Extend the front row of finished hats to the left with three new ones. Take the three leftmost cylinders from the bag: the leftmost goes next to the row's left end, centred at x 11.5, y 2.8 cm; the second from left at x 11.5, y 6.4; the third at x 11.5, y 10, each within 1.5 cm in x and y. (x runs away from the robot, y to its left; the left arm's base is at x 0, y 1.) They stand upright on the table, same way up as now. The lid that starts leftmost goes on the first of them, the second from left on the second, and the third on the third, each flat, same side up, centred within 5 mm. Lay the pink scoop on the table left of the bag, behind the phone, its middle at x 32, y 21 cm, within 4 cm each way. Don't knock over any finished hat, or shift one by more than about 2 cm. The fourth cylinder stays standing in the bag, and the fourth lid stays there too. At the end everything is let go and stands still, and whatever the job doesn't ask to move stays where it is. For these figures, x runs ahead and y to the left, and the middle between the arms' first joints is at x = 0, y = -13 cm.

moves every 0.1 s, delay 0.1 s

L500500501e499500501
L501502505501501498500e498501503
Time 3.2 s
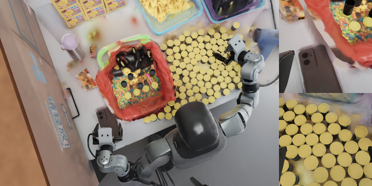C582 R588793341443562555573508567082e614785282 L473792259502558582600497499082e496790204

L502503510501503497500e496503507
L504505515502505495500e493504511
L506507520501507494500e491505514
L506509524501507493500e490505517
L508510528500509492500e488505521
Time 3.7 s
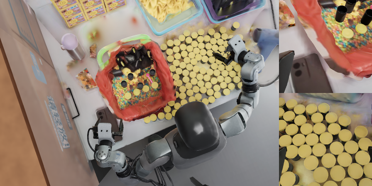C582 R588793341443562555573508567082e614785282 L475793266513554583599490491082e493792209

L511512531499510492500e487504524
L514513534497511493500e486503527
L517514535495512494500e486501529
L518514535494513496500e486499531
L519515534492514497500e486497531
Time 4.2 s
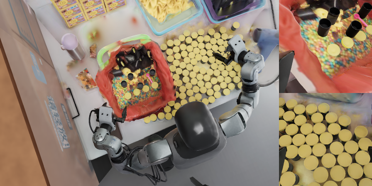C582 R588793341443562555573508567082e614785282 L482798283535553577594478473082e487793222

L519515533491514500500e487494532
L519516531489513502500e488492532
L517516528488512505500e489490531
L514516524488510508500e490488530
L510516521488509510500e491486528
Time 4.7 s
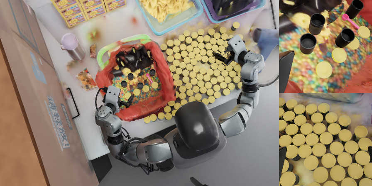C582 R588793341443562555573508567082e614785282 L489804296545566560588477458082e482789236

L506515518488508512500e493485526
L501513515488506514500e493484525
L497512513489505515500e494483522
L493511510490503516500e495483519
L489508509491502515500e496484517
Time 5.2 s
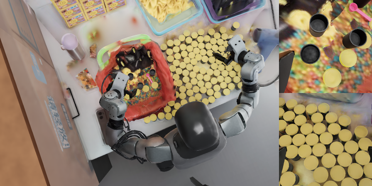C582 R588793341443562555573508567082e614785282 L490809302536582544587487453082e479783246

L488505507493501514500e497486515
L486502506495500513500e498487512
L487500505496499512500e498488509
L488498505498499510500e498490508
L491497505499499507500e499493505
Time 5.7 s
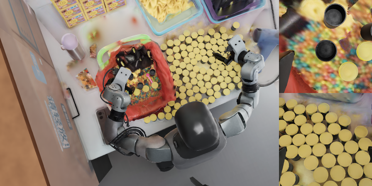C582 R588793341443562555573508567082e614785282 L486811304524590536588495453082e478779250

L494496504501500504500e499496503
L495494504502499503500
L496492505503500502500
L497493505503500502500
L497493505503500502500
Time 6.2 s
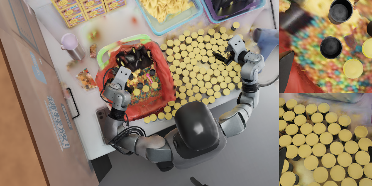C582 R588793341443562555573508567082e614785282 L485812304522591534588497453082e478778251

L497494504
L499495503
L499496502
L500498501
hold
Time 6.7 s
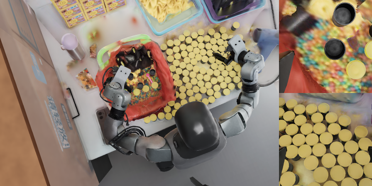C582 R588793341443562555573508567082e614785282 L485810304520591536588499453082e478778251

hold
hold
hold
L500506500500500500464
L501512500500500500464
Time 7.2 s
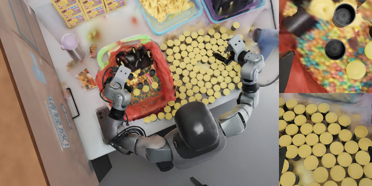C582 R588793341443562555573508567082e614785282 L485811304520591536588499453060e478779250

L501517501500500499477
L501517501500500499495
L500517501
L501517501
L501515501
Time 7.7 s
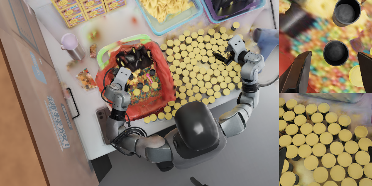C582 R588793341443562555573508567082e614785282 L485818305521591536588499453046e480782249

L501513501
L500511500
L500509500
L500507500
L501504500499500500474
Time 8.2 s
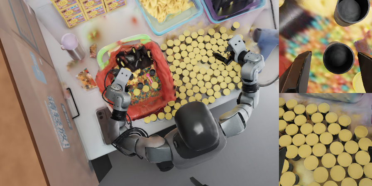C582 R588793341443562555573508567082e614785282 L485822305521591537588499453046e481785249

L501503499499500500474
L501502499499500500485
L501502499499500500495
L501502499499500500495
L501502499499500500495
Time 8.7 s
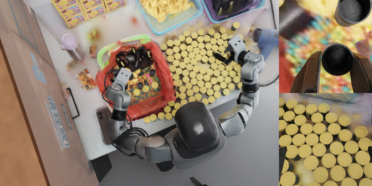C582 R588793341443562555573508567082e614785282 L485822305520591537588499453026e481785249

L502495498500500499505
L502489498
L502484497
L503481498
L503482497
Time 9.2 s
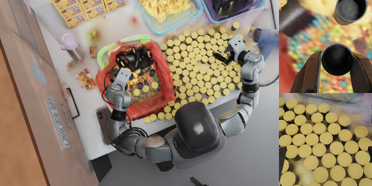C582 R588793341443562555573508567082e614785282 L485818304519591537589500454026e480783249

L504482496
L504484496
L504484495
L505485493
L504485491
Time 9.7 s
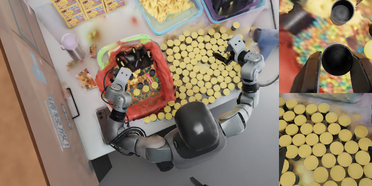C582 R588793341443562555573508567082e614785282 L486810302519591537589500454026e478778249

L504485492
L504484492
L504487493
L503493495
L503498498
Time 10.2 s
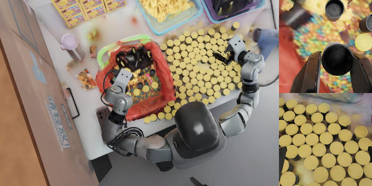C582 R588793341443562555573508567082e614785282 L487805300520591537589500454026e476775249

L502499499
hold
hold
hold
hold
L500499500500502501500e499498500
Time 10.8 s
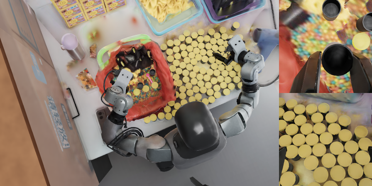C582 R588793341443562555573508567082e614785282 L487805300521591537588499453026e476774248

L499498500500504503500e498495500
L498496500500509506500e497491499
L498496500499514510500e496487499
L497495499498518513500e496484498
L497497496497521515500e495481496
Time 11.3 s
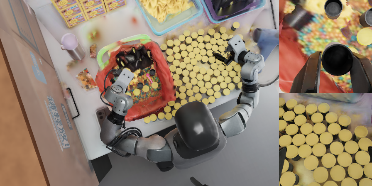C582 R588793341443562555573508567082e614785282 L485802300515593534581508442026e475770247

L496498492495523515500e495479493
L495500488493525515500e495477490
L495502484491526514500e496476488
L495505478489526513500e497476485
L494506473488524510500e498477482
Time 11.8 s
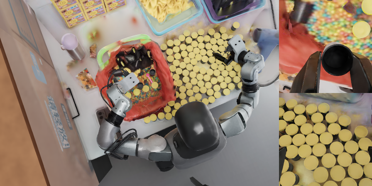C582 R588793341443562555573508567082e614785282 L482800295502597524552519417026e473759243

L496509468487523506500e500479479
L498511463486521502500e501481476
L502512460486520498500e503484475
L506513458487518494500e504487474
L511513458488516490500e505491473
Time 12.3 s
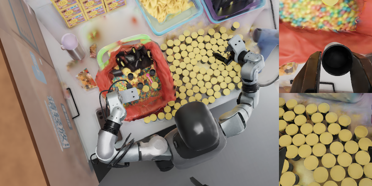C582 R588793341443562555573508567082e614785282 L479801281501600507524507403026e474751232

L517512459490514486500e506494474
L522510462493512483500e507497474
L526507467496511482500e507500476
L528505472499510481500e507503478
L529504477500509481500e506506481
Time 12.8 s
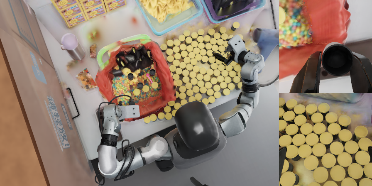C582 R588793341443562555573508567082e614785282 L486803266522598500507498400026e477749221

L528505478499507482500e505507484
L526506480498506484500e504506489
L520504485499505487500e503505492
L514502491499504491500e502503496
L508502495499502495500e500501499
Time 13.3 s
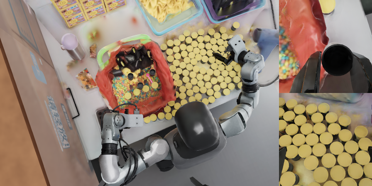C582 R588793341443562555573508567082e614785282 L495804261540592500499501400026e479751215

L504502496498500497500
L502502497
L502501498
L502501498
L502501498
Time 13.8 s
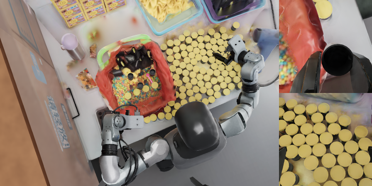C582 R588793341443562555573508567082e614785282 L496804260542591500499500400026e479751214

hold
hold
hold
hold
L503505498
L506510496500498500500
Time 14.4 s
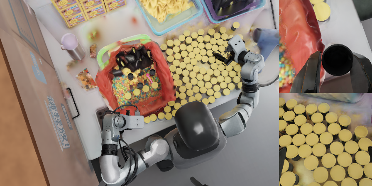C582 R588793341443562555573508567082e614785282 L496804260543590499499499400026e479751214

L508513494
L508514493500497502500
L508515493500497502500
L508515493
L508515493500498501500
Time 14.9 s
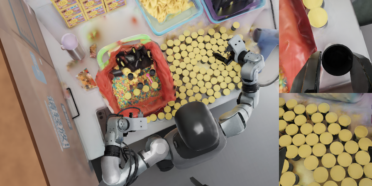C582 R588793341443562555573508567082e614785282 L500810257543590501503499400026e480751213

L508514493
L506511495500498501500
L505512497500495501500
L504514498500491501500e499495504
L504517498499489501500e498495506
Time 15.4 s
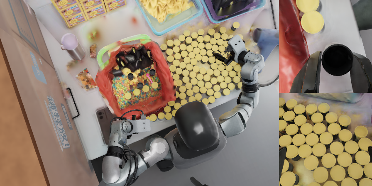C582 R588793341443562555573508567082e614785282 L503815255543590504511499401026e480751213

L503515501501490501500
L504513505502490501500
L506515500500489499500
L506517498499488499500
L506515498500488499500
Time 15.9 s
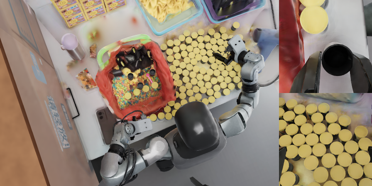C582 R588793341443562555573508567082e614785282 L505823256540591512528500404026e478750217

L504515498499487500500
L503515499499486500500
L501514498499490500500
L501512497499495500500
L500509497
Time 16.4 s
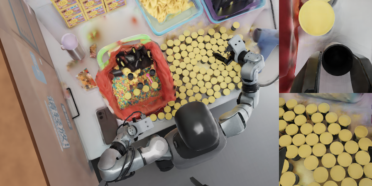C582 R588793341443562555573508567082e614785282 L505828256538591516540500408026e476751220

L501506498
L501503498500500499520
L501501498500500499520
L502500498500500499513
L501500498
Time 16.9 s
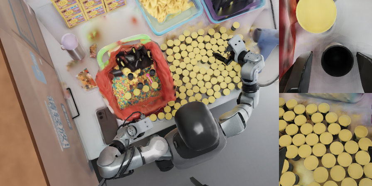C582 R588793341443562555573508567082e614785282 L505830256538591517541500409045e475751222

L501501498
L501500498
hold
L500494499500503500500
L501488499500507500500
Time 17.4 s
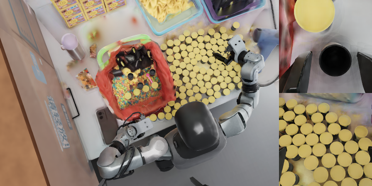C582 R588793341443562555573508567082e614785282 L505829255539591516540499408045e476751221

L501483500500509500500
L502486501500509500500
L499486501501509500500
L497485501501511499500
L495483501502512499500e505494494
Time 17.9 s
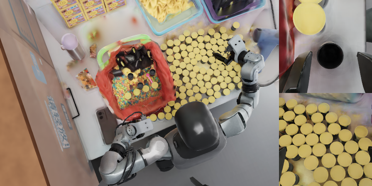C582 R588793341443562555573508567082e614785282 L505823255542590511530498404045e478750217

L495486502501511500500e503494498
L494484504502511500500
L493482507503512500500
L493482503502512499500
L494485502501511499500
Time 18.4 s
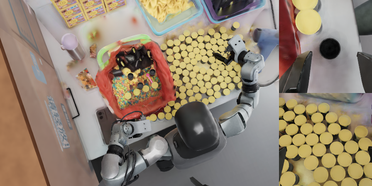C582 R588793341443562555573508567082e614785282 L503816255545589503510498401045e479749215

L493486505501508499500
L492487507501506498500
L491486510501505498500
L491485510501506497500
L491485511501506497500
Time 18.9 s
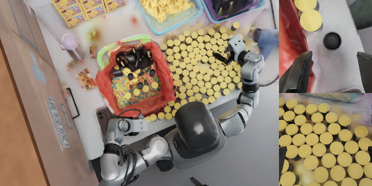C582 R588793341443562555573508567082e614785282 L500811257547588498499498400045e479749216

L492487510501504497500
L495491508
L498495505
L500497504
L500497504
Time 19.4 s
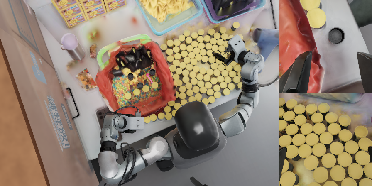C582 R588793341443562555573508567082e614785282 L499809258548587496496498400045e478749217

L500497504
L500497504
L499498503
L499499502
hold
hold
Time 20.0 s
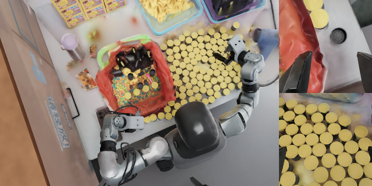C582 R588793341443562555573508567082e614785282 L499808259549587497497499400045e478749218

hold
L499500503500499501500e499500502
L495501512500496501500e497501507
L489502525501490502500e493501515
L483503539501484503500e491502523
L480502550502479503500e490502530
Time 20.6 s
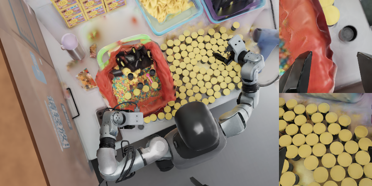C582 R588793341443562555573508567082e614785282 L496809266547588501505499400045e476749224

L478501560502476504500e491503536
L478499565502473504500e494503540
L481498567502471503500e497503543
L485497565502471503500e501503543
L490496561501472502500e505503542
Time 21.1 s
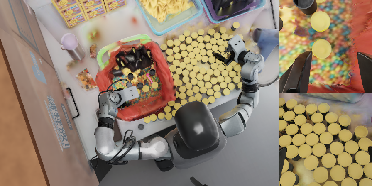C582 R588793341443562555573508567082e614785282 L491810293540590518538501408045e474751241

L495495554500474501500e508503539
L499494545499477500500e510502535
L502494536499481500500e511501528
L503494527499485500500e509500521
L501494517500490501500e506499513
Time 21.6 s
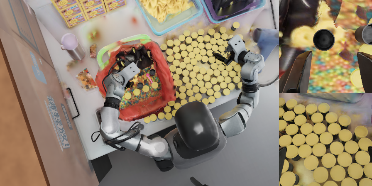C582 R588793341443562555573508567082e614785282 L493811311534591525563498423045e477753256

L498494510501495501500e503498505
L497494506502498501500
L497494505
L498494504
L498494504
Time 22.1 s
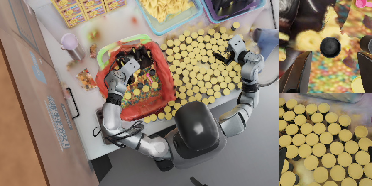C582 R588793341443562555573508567082e614785282 L493810312532591526567497426045e478753258

L498495504
L498496503
L498498502
L499498501
hold
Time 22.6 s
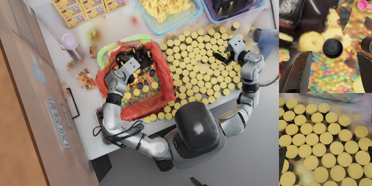C582 R588793341443562555573508567082e614785282 L492809313532591527567498426045e478754259

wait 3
L500513502e501506503
L501538503e503519508
L502548502e504524510
L501532501e502516506
L499511502
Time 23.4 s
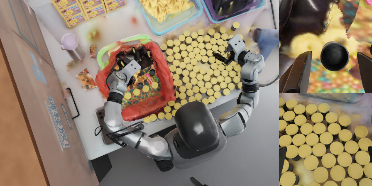C582 R588793341443562555573508567082e614785282 L493821314532591527567499425045e479758260

L499503500
L500503498
L500503498
L500503498
L500503498
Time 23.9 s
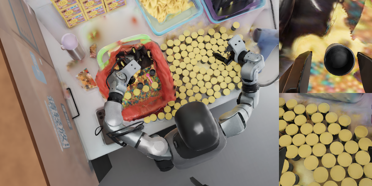C582 R588793341443562555573508567082e614785282 L493821314532591528567499425045e479759261

L500502499
hold
hold
hold
L501500500500500500475
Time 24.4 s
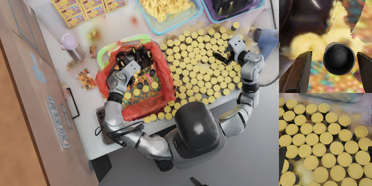C582 R588793341443562555573508567082e614785282 L493822314532591527567499426040e479759261

L500500500500500500475
L500500500500500500486
L500500500500500500495
L500500500500500500495
L500500500500500500495
L500500500500500500505
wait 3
L501489496500504500500e497494495
L501464484500513499500e492481483
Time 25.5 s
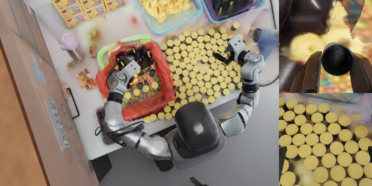C582 R588793341443562555573508567082e614785282 L493820312533591526565498424026e478757258

L500444472500520500500e489472471
L500449471500520502500e490475471
L506475481499514501500e496488485
L503492492499506501500
L501498499
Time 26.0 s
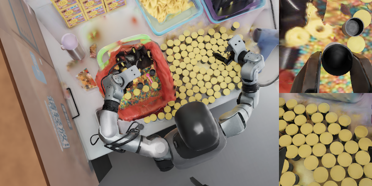C582 R588793341443562555573508567082e614785282 L493805305538591519550497413026e476751252

hold
hold
L498499501
hold
hold
hold
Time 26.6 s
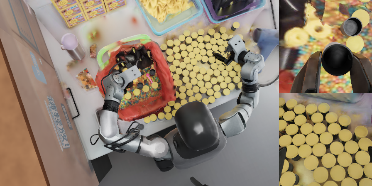C582 R588793341443562555573508567082e614785282 L493805305537591519549498413026e476750251

L498499498501501500500e499500497
L496499491502503500500e497500490
L492500481502507500500e494500480
L492501468502512500500e493500471
L494503457501517500500e494500464
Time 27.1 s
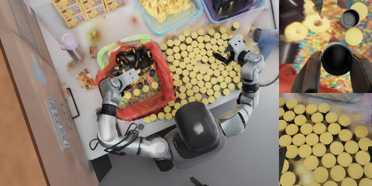C582 R588793341443562555573508567082e614785282 L489804298538590520543501410026e475750242

L496503448501519500500e497499457
L501503441500522500500e501498455
L505503436499523500500e505498454
L510503435498524500500e510497456
L513503438497523500500e512497461
